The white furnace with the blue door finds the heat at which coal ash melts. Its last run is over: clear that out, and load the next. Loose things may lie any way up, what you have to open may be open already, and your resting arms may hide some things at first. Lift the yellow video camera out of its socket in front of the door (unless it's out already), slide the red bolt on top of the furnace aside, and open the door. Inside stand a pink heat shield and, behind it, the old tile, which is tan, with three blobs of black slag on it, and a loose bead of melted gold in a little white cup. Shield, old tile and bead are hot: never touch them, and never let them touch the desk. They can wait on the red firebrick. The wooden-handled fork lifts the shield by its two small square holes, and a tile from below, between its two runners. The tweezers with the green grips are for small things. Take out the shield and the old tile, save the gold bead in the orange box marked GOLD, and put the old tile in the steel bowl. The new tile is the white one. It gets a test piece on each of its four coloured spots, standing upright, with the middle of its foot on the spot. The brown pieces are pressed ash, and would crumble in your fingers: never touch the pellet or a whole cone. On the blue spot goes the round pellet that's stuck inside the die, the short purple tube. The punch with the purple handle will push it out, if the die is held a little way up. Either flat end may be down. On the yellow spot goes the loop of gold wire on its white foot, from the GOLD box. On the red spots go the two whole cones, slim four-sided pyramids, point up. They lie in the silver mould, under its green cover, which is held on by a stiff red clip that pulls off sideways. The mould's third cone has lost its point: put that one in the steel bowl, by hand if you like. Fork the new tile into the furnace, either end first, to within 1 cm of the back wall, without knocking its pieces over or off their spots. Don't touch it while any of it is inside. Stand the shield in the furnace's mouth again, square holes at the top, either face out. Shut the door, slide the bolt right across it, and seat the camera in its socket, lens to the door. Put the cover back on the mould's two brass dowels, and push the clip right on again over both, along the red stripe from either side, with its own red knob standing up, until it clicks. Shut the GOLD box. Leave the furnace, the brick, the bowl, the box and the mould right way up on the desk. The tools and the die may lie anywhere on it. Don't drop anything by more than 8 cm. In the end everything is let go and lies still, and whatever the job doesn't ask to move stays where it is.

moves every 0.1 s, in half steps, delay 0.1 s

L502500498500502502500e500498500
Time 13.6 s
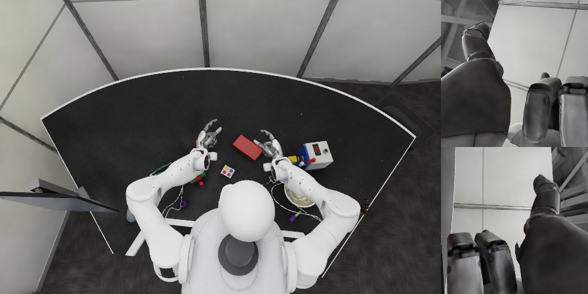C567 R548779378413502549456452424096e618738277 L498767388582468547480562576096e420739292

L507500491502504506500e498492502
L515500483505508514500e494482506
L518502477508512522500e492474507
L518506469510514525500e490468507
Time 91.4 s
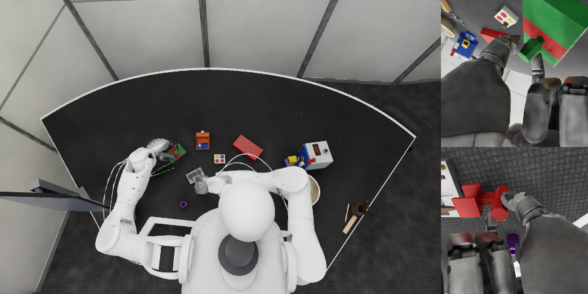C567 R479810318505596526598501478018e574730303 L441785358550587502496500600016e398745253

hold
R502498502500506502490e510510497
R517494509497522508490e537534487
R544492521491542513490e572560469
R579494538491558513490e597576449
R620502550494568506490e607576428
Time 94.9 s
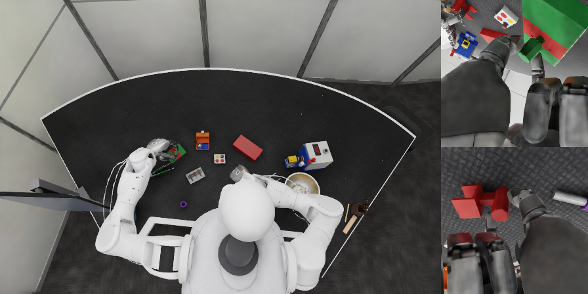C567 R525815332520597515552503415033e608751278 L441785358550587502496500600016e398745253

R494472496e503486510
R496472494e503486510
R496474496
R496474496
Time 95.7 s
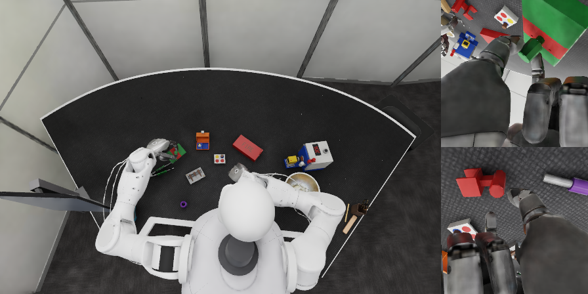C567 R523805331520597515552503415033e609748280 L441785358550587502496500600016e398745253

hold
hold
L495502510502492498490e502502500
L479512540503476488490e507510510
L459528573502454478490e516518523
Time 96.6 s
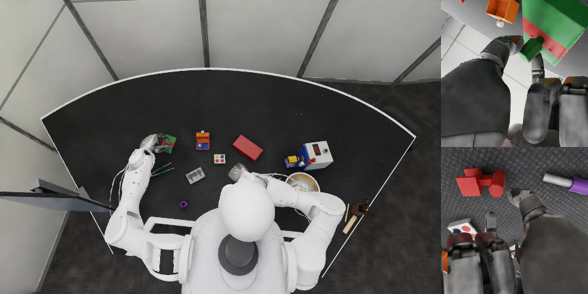C567 R523805330520597515552503415033e609748280 L424796380558574533444508582016e404750261

L411570544486428477490e531512542
L430558525487442483490e525508534
L459534511491464489490e516504521
L486512503498488496490e505500508
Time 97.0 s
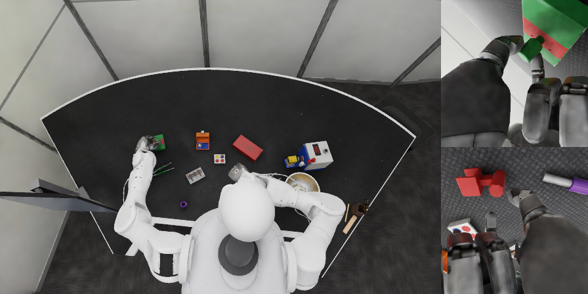C567 R523805330520597515552503415033e609748280 L407810389549570552414526545016e409752269

hold
hold
hold
hold
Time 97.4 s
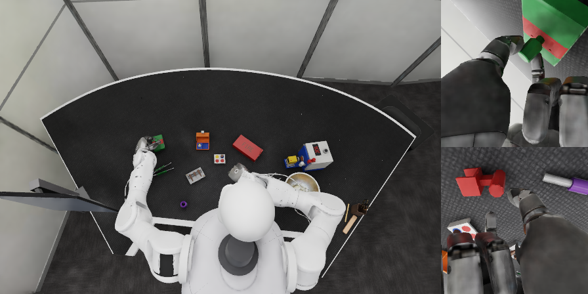C567 R523805330520597515552503415033e609748280 L406811389548570553413527542016e410752270

L498504500500500502490
L498510500502502504490
L500514500
L500514500
L502514500
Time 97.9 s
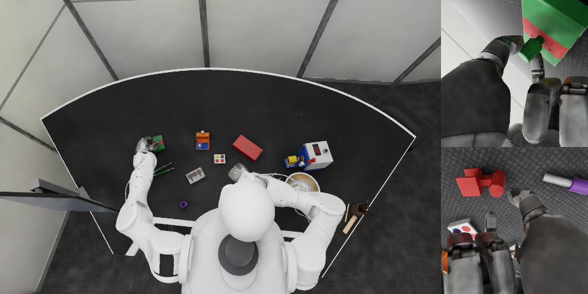C567 R523805330520597515552503415033e609748280 L405813389547570553413525543016e411753270

L502516500
L502512502
L502506502
hold
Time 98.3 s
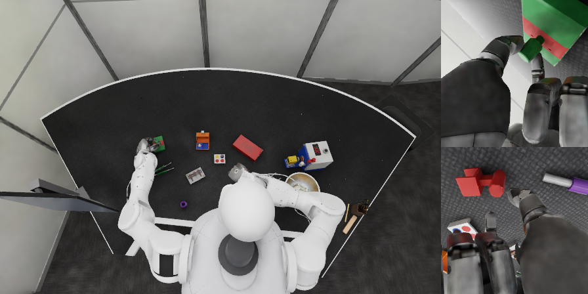C567 R523805330520597515552503415033e609748280 L406815389547570554413525543016e412754271

hold
L500502500500500502521
L500502500500500502521
L500500500498500500514
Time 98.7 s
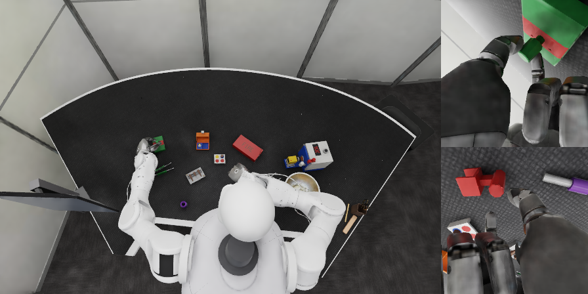C567 R523805330520597515552503415033e609748280 L406815389546570554413525543023e412754271

hold
hold
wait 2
L498490496
L493478492
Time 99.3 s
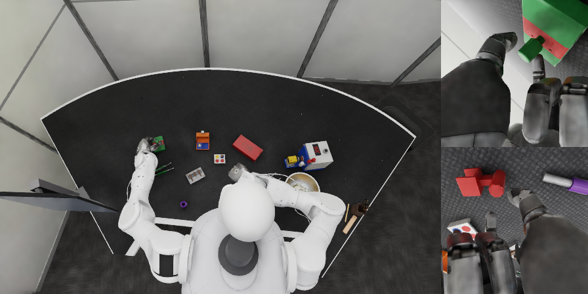C567 R523805330520597515552503415034e609748280 L406815389547571553413525543031e412754271

L491476491
L491476491
L491474491
L491474491
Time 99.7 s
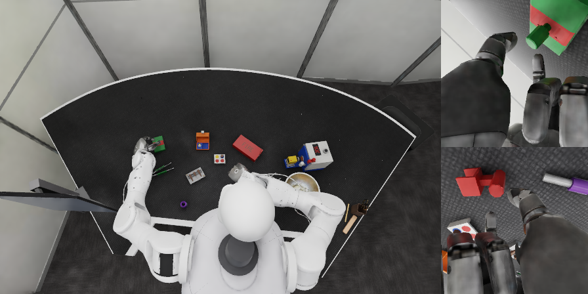C567 R523805330520597515552503415034e609748280 L404810387546571553413525543031e408752268

L491476491
L493482492
L496492496
L500498500
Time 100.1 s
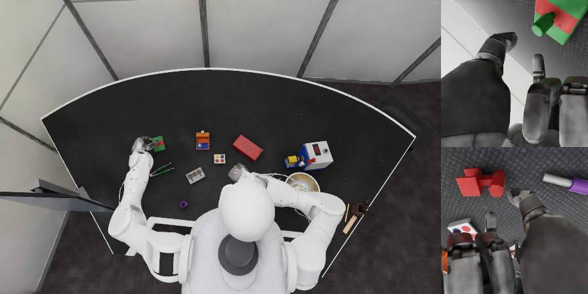C567 R523805330520597515552503415034e610747280 L403805386546571553413525543031e405749266

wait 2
R530502520502504496500e510490499
R609504564505516484500e537464491
R704496608508530473500e563436477
R769476619510538471500e575420461
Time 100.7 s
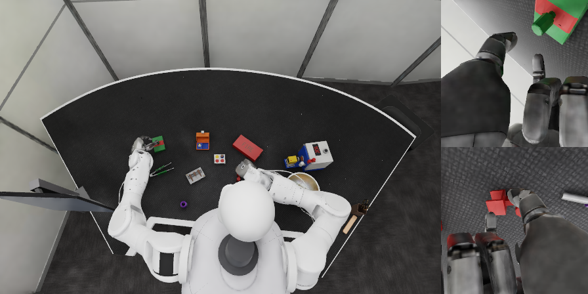C567 R546805343532594515542500409034e616741277 L403805386546571553413525543031e405749266

R788454600510542473500e573420449
R755444564509538479500e556434448
R666456528505526488500e533460462
R565480507502510496500e513484485
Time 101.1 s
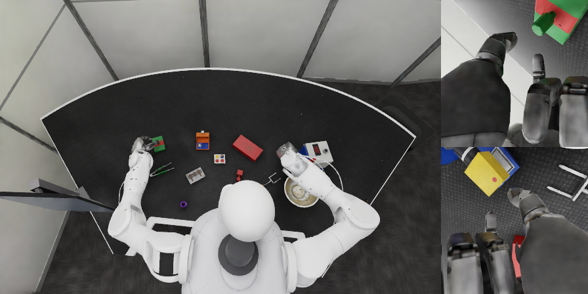C567 R594796357548587510518501402034e627728269 L403805386546571553413525543031e405749266

R508496501
hold
hold
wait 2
R504512500500500500515
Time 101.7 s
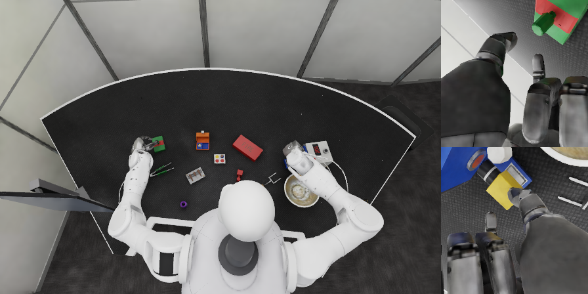C567 R599795358550586509516501401034e629727267 L403805386546571553413525543031e405749266

R508524497500500500515
R508526497500500500508
R506522500
R506524502
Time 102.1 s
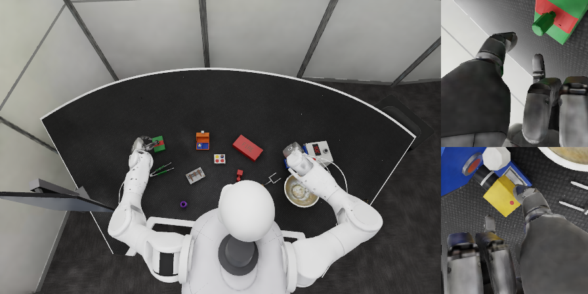C567 R600799357549587508516501401047e628728267 L403805386546571553413525543031e405749266

R508524501
R506522502
R506522502e497496508
R506524502e497494510
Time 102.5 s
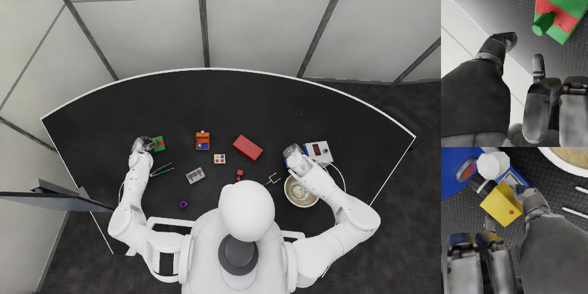C567 R601804358549587508516501401047e628729268 L403805386546571553413525543031e405749266

R504512502500500500472
R500502500500500500472
R500498500500500500490
R500500500500500500490
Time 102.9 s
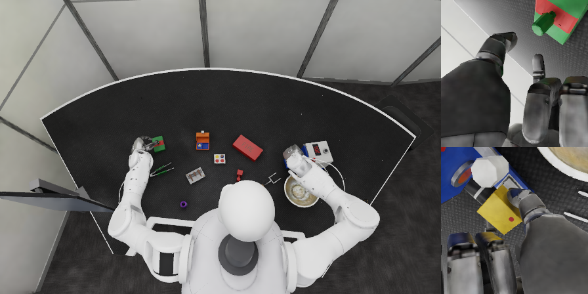C567 R602807358549587508516500401033e627728269 L403805386546571553413525543031e405749266

R500500500500500500490
R502488500
R502476500
R500472502
R500472500
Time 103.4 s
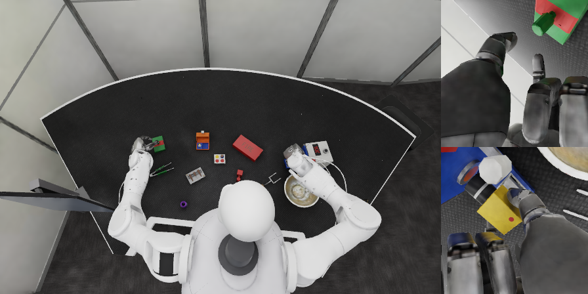C567 R602804358549587508516501401033e628727268 L403805386546571553413525543031e405749266

R500472500
R500472500
R500472500
R502480500
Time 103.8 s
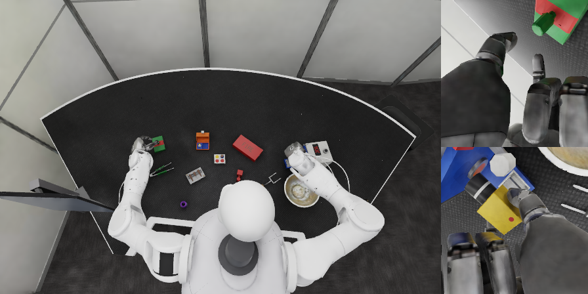C567 R602798358549587508516500401033e629725267 L403805386546571553413525543031e405749266

R502480500
R500476500
R500472502
R500472500
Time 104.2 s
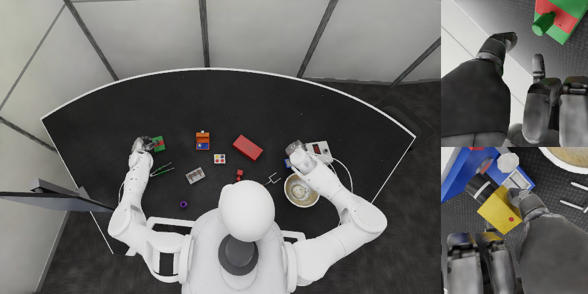C567 R602793358549587508516501401033e630723266 L403805386546571553413525543031e405749266

R500470500
R500472500
R500472500
R502480500
